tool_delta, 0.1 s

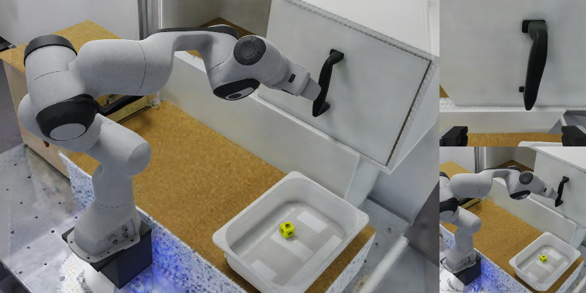R 233 708 1094, 49 65 58, 75 1 -66, 78. Camera 1181, 4 65 76, 100 -6 0

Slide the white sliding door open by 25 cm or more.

R536534507501513498500
